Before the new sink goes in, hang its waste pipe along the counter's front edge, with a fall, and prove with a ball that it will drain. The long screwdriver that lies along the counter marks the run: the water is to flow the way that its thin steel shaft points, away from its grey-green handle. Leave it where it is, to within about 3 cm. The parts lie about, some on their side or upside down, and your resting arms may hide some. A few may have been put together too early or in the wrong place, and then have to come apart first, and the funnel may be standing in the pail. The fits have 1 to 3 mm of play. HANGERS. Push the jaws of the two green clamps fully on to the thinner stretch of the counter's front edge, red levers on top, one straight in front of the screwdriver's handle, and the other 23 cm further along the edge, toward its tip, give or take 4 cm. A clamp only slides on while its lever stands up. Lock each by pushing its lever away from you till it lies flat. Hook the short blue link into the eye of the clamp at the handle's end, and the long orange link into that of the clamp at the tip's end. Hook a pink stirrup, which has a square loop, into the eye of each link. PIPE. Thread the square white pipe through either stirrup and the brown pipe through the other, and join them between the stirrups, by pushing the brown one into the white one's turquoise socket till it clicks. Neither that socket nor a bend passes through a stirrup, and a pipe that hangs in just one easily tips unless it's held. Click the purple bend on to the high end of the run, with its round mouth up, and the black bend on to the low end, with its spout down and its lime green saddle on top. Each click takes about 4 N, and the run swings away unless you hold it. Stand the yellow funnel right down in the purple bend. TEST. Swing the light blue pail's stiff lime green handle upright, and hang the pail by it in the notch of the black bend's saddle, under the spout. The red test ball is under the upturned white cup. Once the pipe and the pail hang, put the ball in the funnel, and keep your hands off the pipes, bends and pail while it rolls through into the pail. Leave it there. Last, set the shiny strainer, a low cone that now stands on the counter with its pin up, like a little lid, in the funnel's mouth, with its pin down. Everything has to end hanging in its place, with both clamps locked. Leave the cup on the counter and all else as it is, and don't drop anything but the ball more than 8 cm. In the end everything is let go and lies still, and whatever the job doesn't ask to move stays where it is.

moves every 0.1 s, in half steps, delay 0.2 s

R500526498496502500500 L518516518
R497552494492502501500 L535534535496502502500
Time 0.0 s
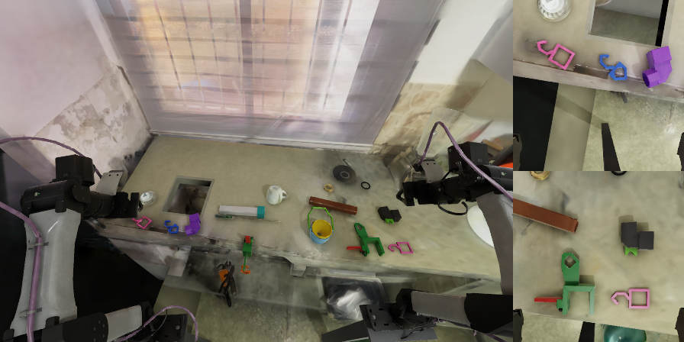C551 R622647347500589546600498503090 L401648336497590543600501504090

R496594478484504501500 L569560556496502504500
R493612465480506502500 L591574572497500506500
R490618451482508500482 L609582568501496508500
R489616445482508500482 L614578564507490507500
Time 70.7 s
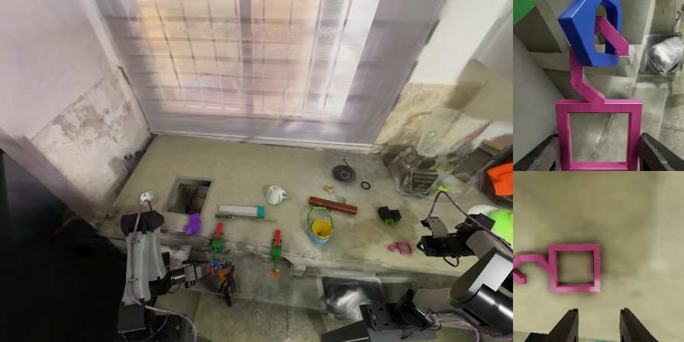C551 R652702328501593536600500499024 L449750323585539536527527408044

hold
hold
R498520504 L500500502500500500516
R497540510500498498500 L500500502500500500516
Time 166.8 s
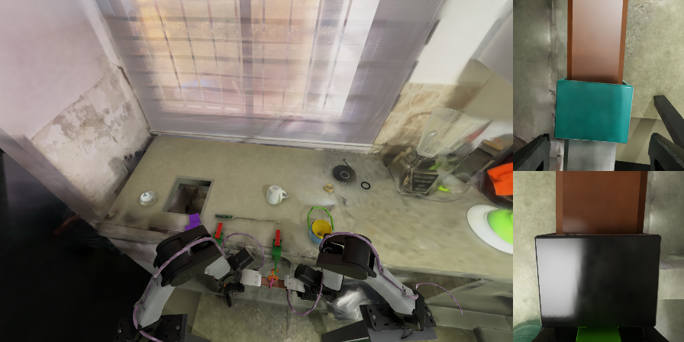C551 R542764309465592518511485598032 L484754314523596514491516402056

R508500503 L443518489498492522500
R508500503 L445518489498494522500
R508500501 L451514492500496520500
R506500499 L461486491499498516500
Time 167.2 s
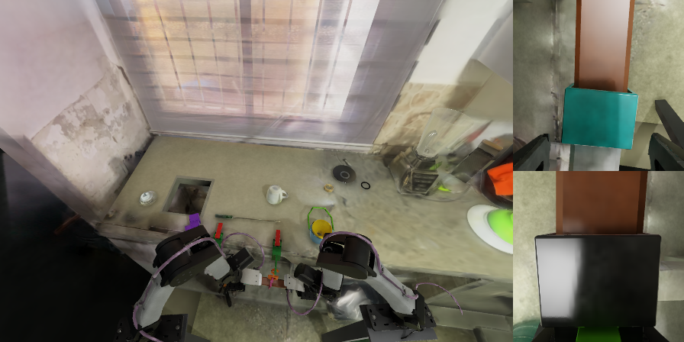C551 R542764309465592518510484598032 L482755314520597514492516402056

R504500500 L471460491501498510500
L481428492
L489410493
L496388500497504494500
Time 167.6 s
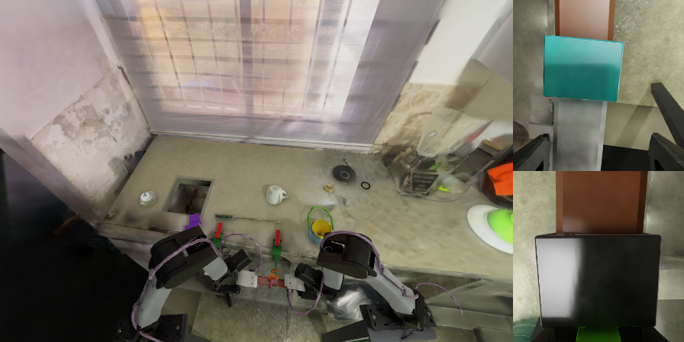C551 R543764309465592519509483598032 L478750312515598515493516402056

L499372506493506491500
L493358509489510487500
L485350515485512485500
L463354511478514484500
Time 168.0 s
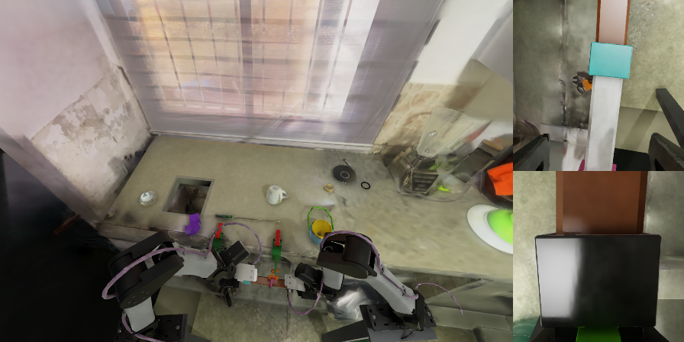C551 R543764309465592519509483598032 L479732314521596517494519402056

L440362503472516484500
L408386500462512481500
L389402498456508476500
L376436509455500466500
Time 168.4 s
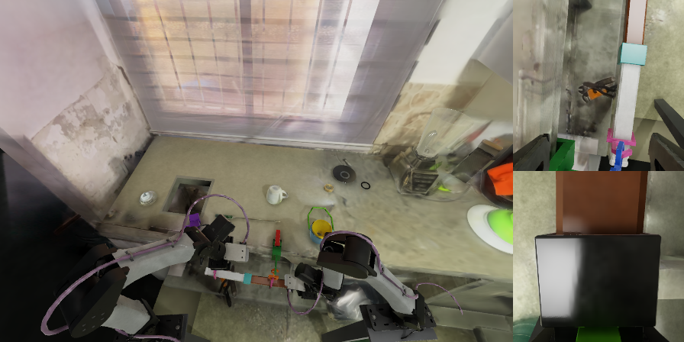C551 R543764309466592519509484598032 L471705322532594512497514401056

L377458515456494456500
L384484529469488447500
L393500542480484440500
L400512549501480440500
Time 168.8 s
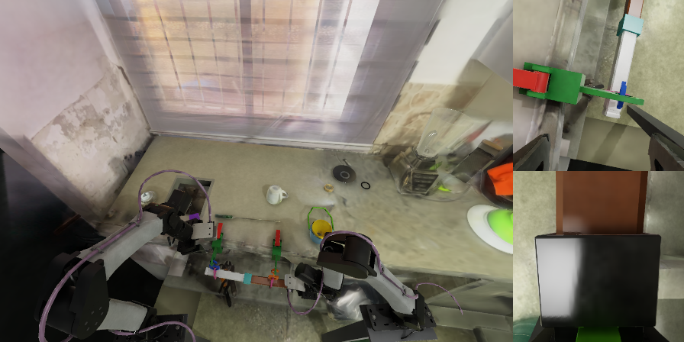C551 R543764309466592518509484598032 L446698330544590500513494401056

L399514561517476442500
L411514564532476453500
L420516570541478462500
L453516562540486472500
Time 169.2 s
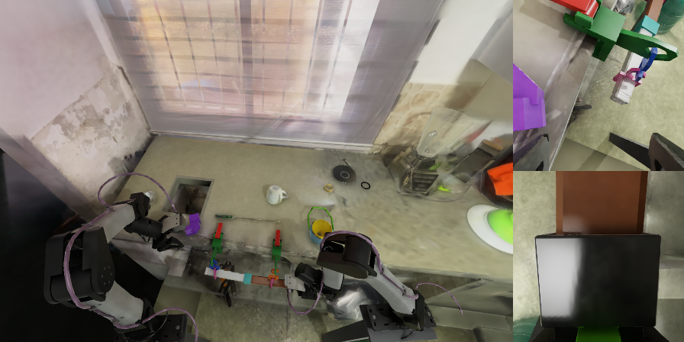C551 R543764309466592518509484598032 L428703335561579507529486405056

L481520552534492479500
L503514534523498484500
L510504523517500486500
L512496517511502487500
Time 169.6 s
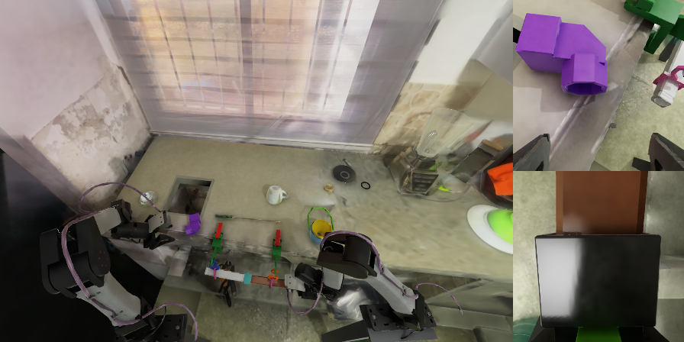C551 R543764309466592518509484598032 L418707343566571524538497407056

L513496511507502487500
L512496505505502488500
L512498505503502488500
L510498503503500490500
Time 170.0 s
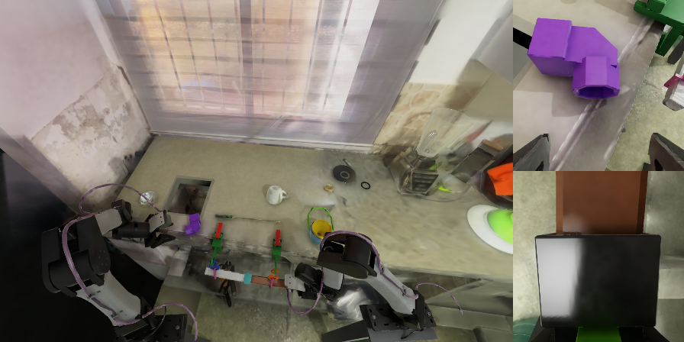C551 R543764309466592518509484598032 L418708345567569527538500407056

L506498501503500492500
L504496502
hold
hold
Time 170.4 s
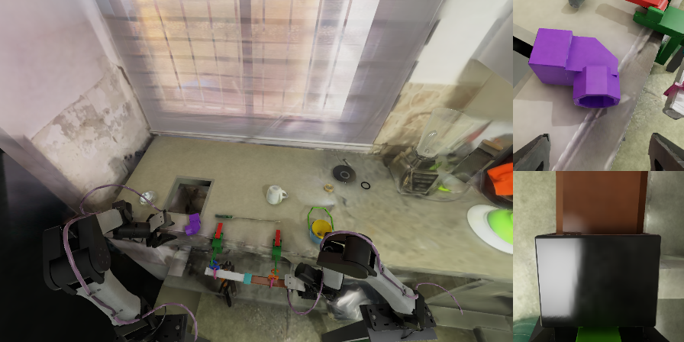C551 R543764309466592518509484598032 L420707346570565529538500407056

L500504498
L500504498
hold
hold
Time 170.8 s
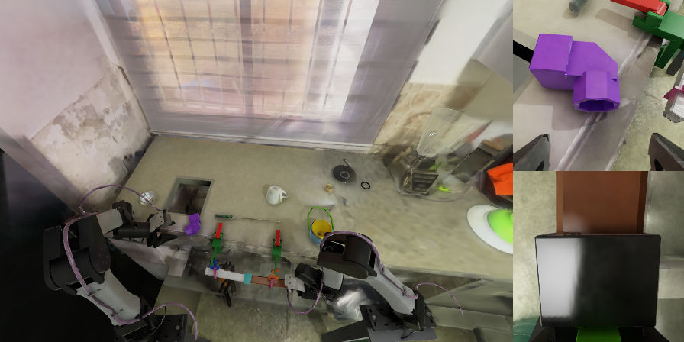C551 R543764309466592518509484598032 L420707346571565529538500407056

hold
hold
L511514507498500502514
L523528514498500502514
L532542519496500502507
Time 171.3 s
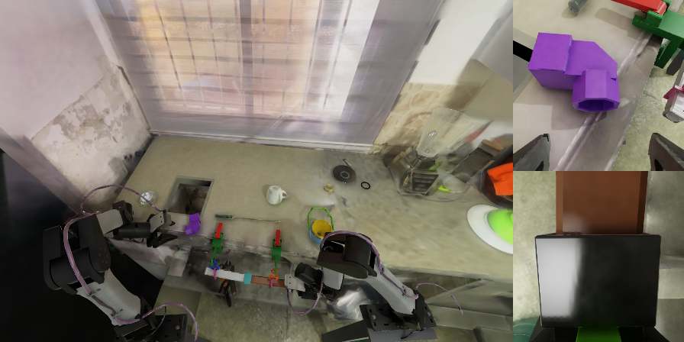C551 R543764309466592518509484598032 L420707346570565529538501407063

L538546525
L530538525
L522530526500494504500
L516524525503494506500
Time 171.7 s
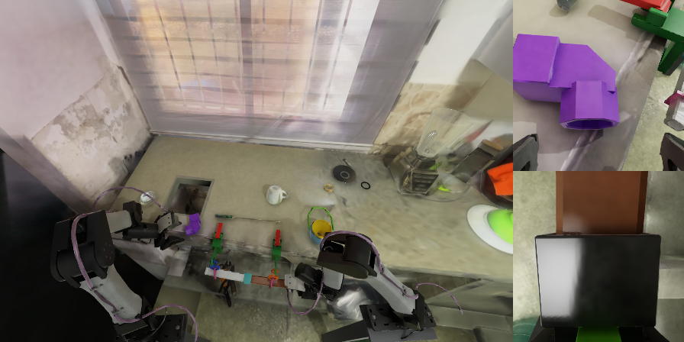C551 R543764309466592518509484598032 L427714347572565526535498406070

L514524523503494506500
L508518517501496506500
L499514514501496506500
L495508511501496506500
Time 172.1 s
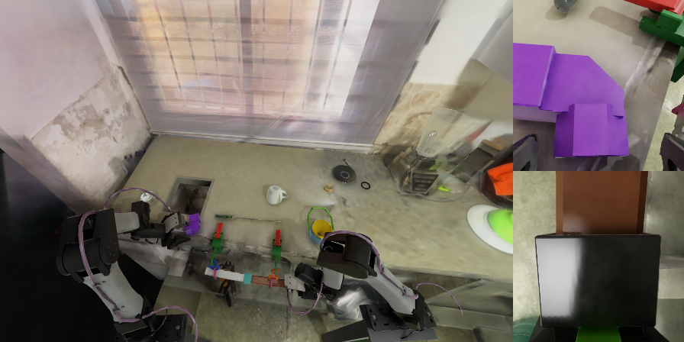C551 R543764309466592518509484598032 L430717349572565527536499407070

L493506509501496506500
L494506505499498506500
L494506505
L494506503
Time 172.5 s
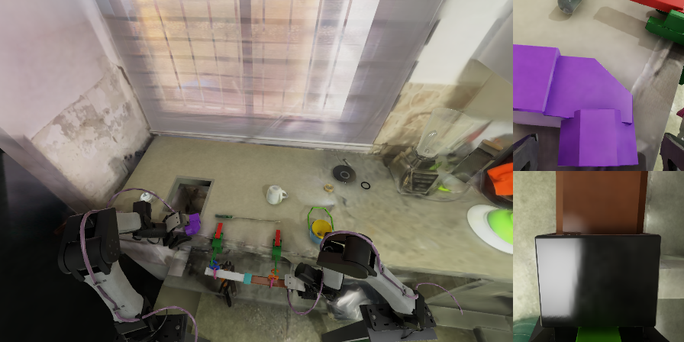C551 R543764309466592518509484598032 L430717350571564528537499407070

L496504504
L498502504
L498500504
L498498504
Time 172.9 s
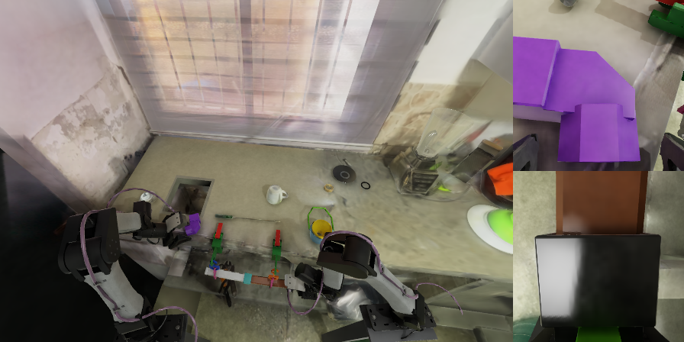C551 R543764309466592518509484598032 L430718350570566527537499407070

L498498504
L498496504
L498496504
L500498504
L500498502
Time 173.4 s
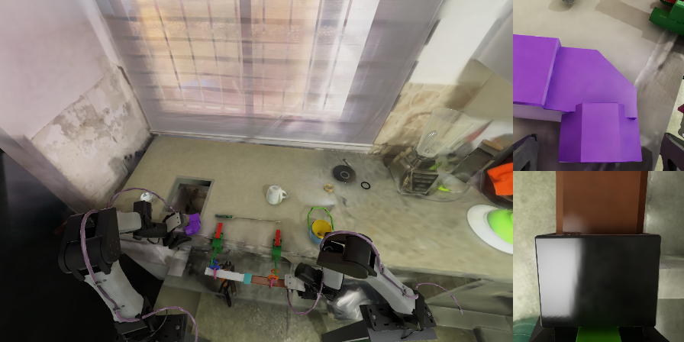C551 R543764309466592518509484598032 L430718351569567527537499407070

hold
hold
L500500500500500498460
L500498500500500498460
L500498500500500498477
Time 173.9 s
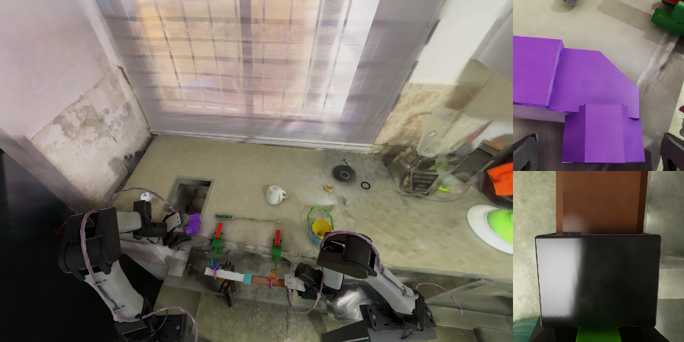C551 R543764309466592518509484598032 L430718351569567528538499407060

L500498500500500498490
L502498500500500498490
L502498500500500498490
hold
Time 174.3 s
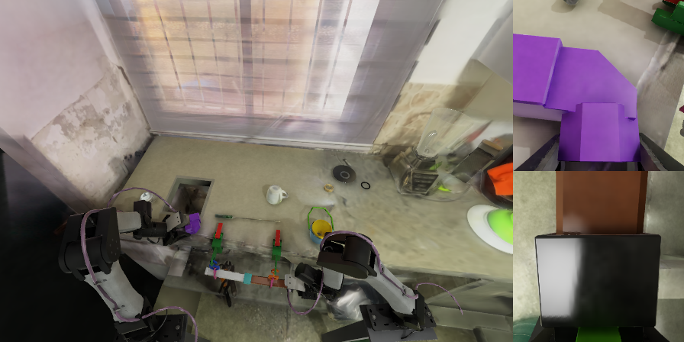C551 R543764309466592518509484598032 L430718351569567528537499407039

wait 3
L502474498
L502448498
L503424508511506513490
L504406520525514528490
L505420528535524553490
L502446526537530573490
